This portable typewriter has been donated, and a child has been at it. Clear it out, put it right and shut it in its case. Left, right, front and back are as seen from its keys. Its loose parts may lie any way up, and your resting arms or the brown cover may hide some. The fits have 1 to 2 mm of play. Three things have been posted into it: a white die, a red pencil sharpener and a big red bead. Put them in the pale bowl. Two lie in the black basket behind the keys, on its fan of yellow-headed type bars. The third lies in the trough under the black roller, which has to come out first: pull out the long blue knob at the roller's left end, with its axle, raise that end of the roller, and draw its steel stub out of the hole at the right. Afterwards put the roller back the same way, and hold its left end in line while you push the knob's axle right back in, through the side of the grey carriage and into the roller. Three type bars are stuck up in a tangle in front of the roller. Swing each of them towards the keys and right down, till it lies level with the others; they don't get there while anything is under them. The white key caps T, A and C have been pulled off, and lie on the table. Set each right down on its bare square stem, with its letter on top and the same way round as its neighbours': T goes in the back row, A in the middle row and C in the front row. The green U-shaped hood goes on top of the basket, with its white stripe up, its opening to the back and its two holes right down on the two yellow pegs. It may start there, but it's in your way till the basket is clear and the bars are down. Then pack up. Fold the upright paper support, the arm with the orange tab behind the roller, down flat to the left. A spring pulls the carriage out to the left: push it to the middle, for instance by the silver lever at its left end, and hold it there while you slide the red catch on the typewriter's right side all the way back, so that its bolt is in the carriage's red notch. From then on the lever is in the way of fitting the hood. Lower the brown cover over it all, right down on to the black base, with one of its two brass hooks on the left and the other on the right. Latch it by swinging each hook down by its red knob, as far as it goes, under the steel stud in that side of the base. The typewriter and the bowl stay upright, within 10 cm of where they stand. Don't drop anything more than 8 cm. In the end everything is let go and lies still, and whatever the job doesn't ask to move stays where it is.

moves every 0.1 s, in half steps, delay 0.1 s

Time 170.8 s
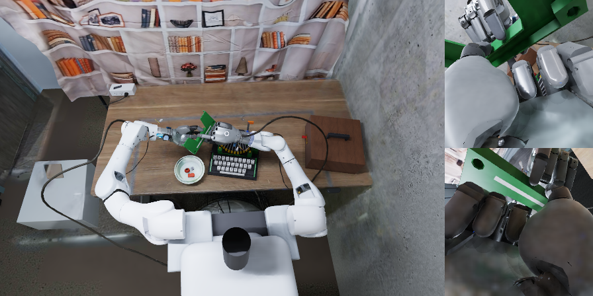C561 R472758409418546534547588495029e585766338 L473757414583455467546589495032e395733337

L500500500500500500509
hold
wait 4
R502502500 L475512510
R502504500498502498490 L451526519
R506508502496506496490 L444530526504498500500
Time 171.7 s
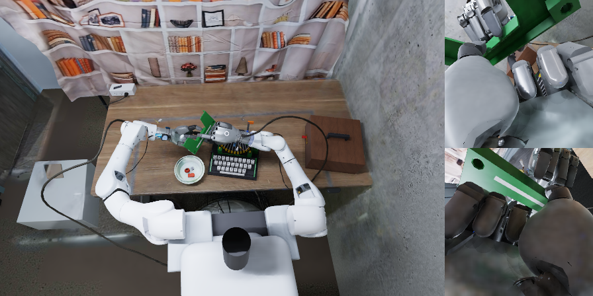C561 R472758409418546534547588495029e585766337 L468759415583456466546589495040e395732337

R510510503494508494490 L450528527506498502500
R516514503493512491490 L464522526514496505500
R520516503493514487490 L474516526524492508500
R524522504491520485490 L482514523529492510500e483492483
R528524506489524483490 L483512521531492512500e480490477
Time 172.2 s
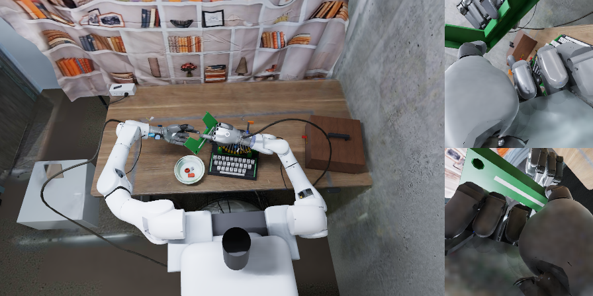C561 R476762411428556540554582483029e587769331 L460764421587465464541590512040e395732338

R532528504485526481490 L489514517531492514500
R534528506485526481490 L493510516533492512500
R532526506485526483490 L493508516535492512500
R530526506483528483490 L491510517535492512500
R528526504481528485490 L491510517535490512500
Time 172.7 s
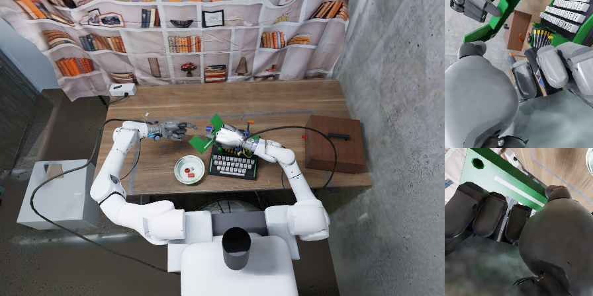C561 R484771413450574545560567457029e588772319 L458768427592488463528587542040e391732331

R528524502481528489490 L491510517533490512500
R528524504479528491490e492508463 L491512515533492512500
R526524504476528492490e488508469 L491512517533492512500
R522524504476528492490 L491512517533490514500
R518524499476526494490 L491510519533490514500
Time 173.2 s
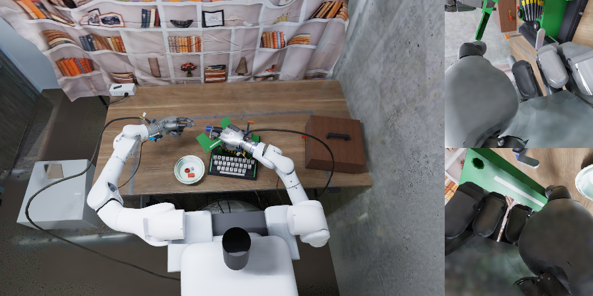C561 R492778415469586540551550430029e584774310 L455771432595510472513572568040e390734325

R520524499476526498490 L493510520533492514500
R522526502476528498490 L491512519533492512500
R522526504476530500490 L491512521533490512500
R518524501478528502490 L490514523531488514500
R520526501478528504490 L490514523531488514500
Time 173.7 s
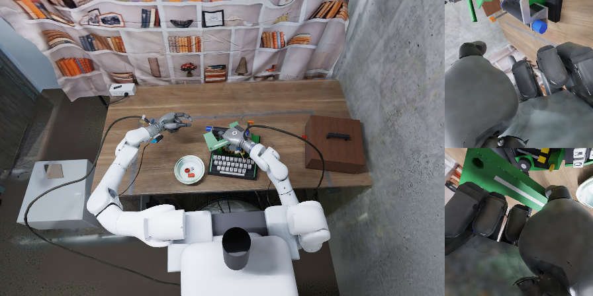C561 R499785417479594527531533411029e575777305 L453774438595530486497549587040e389736321

R520526501476528506490 L492512524531490514500
R522526504478528506490 L490516523531490514500
R522526505477528508490 L486516527531488516500
R518526503479526509490 L488518523527488514500
R516524501481522507490 L493514520523490510500
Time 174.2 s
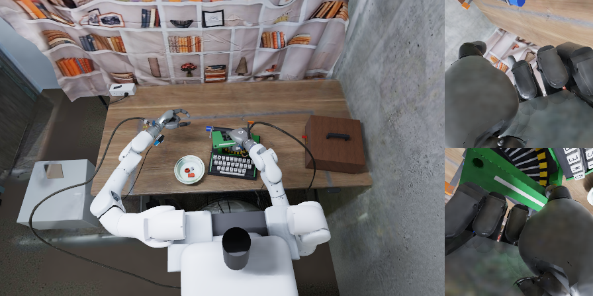C561 R505791418478597514505515401029e566778301 L450777445589544506483521596040e391740320

R512520499486518505490 L493514516517492509500
R504510500492510501490 L495510508510496505500
R502510500494508502490e496500504 L495506508508496503500
R504510502492508503490e496500504 L495508510510496505500
R508512503492510503490 L495510510512496507500
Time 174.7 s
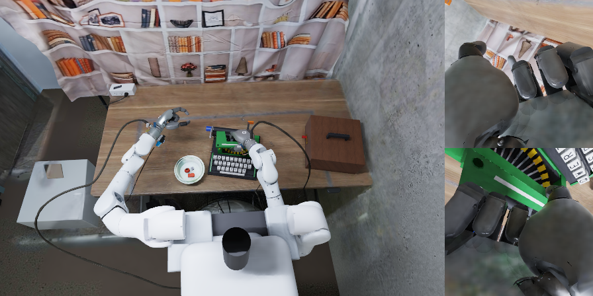C561 R508795418476597507493506400029e561778300 L449779448586548516477508597040e393743321

R508510503492512503490 L495508510512496507500
R510512503492512503490 L495506510512494505500
R504508500494506502490 L495506508508496503500
R502504498 L498506502
L498504502
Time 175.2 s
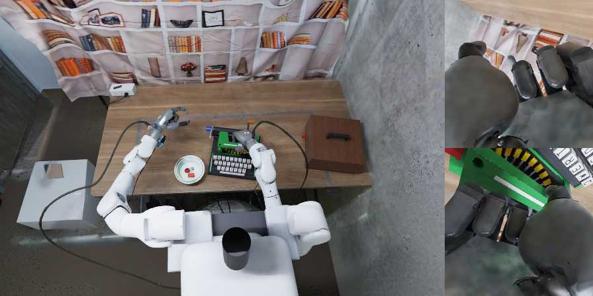C561 R510796419475597504486500401029e559777301 L448781450584550522474500597040e394745321

hold
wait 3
R498496502e508500507
R492492505e535502520
R488490505e568502537
R490498501502500498490e583496544
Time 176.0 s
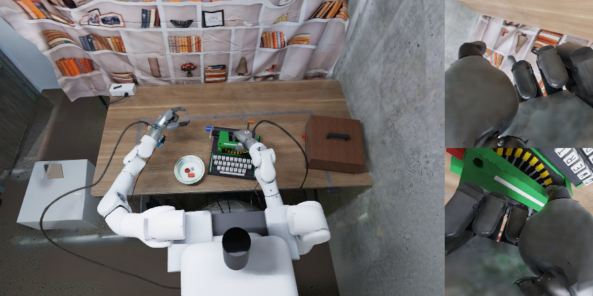C561 R509796420475597503485500401029e564777304 L448781450584550523474500597040e395745321

R498506498500502498490e577492539
R498508494e552492528
R496502496e521496513
R494498498
R496498500
